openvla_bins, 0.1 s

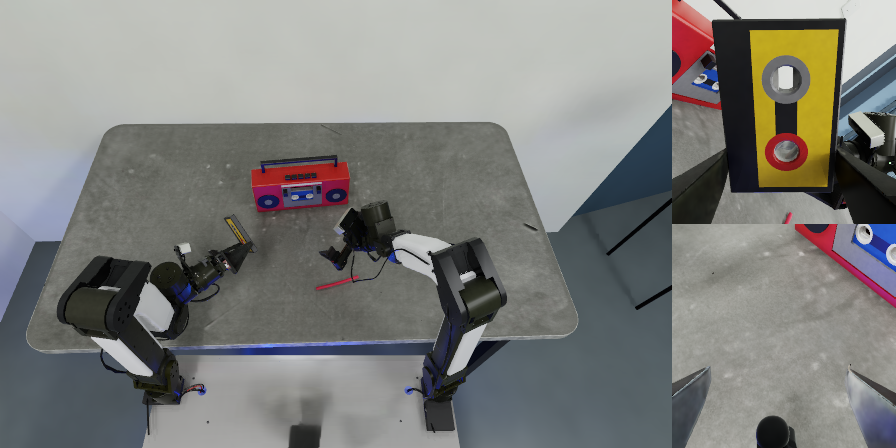R -12 45 1058, -71 6 71, 49 -68 54, 84. L -216 52 956, 72 -57 41, 47 -4 -88, 64. Camera 981, 3 -56 -83

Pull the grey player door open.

127 122 129 126 138 139 242 128 128 128 128 128 128 67
